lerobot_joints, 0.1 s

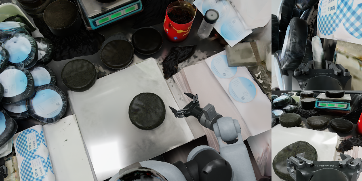R joints -121 72 70 135 20 -33 -38, 299 -328 183, 77 25 -59, 29 -96 -3, 102. L joints 109 -47 -56 -87 37 -17 5, 418 578 62, 89 -1 -46, -46 -12 -88, 35. Camera 78 -15 1277, 30 -13 -95, -40 -92 0
{"right_j1.pos": -120.6, "right_j2.pos": 72.0, "right_j3.pos": 70.3, "right_j4.pos": 134.8, "right_j5.pos": 20.2, "right_j6.pos": -33.0, "right_j7.pos": -38.5, "right_grip.pos": 100, "left_j1.pos": 109.2, "left_j2.pos": -46.5, "left_j3.pos": -55.5, "left_j4.pos": -87.2, "left_j5.pos": 36.5, "left_j6.pos": -16.9, "left_j7.pos": 5.3, "left_grip.pos": 35}

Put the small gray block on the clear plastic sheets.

{"right_j1.pos": -120.6, "right_j2.pos": 72.0, "right_j3.pos": 70.3, "right_j4.pos": 134.8, "right_j5.pos": 20.2, "right_j6.pos": -33.0, "right_j7.pos": -38.5, "right_grip.pos": 100, "left_j1.pos": 110.7, "left_j2.pos": -46.7, "left_j3.pos": -57.1, "left_j4.pos": -88.9, "left_j5.pos": 35.9, "left_j6.pos": -16.9, "left_j7.pos": 5.6, "left_grip.pos": 0}
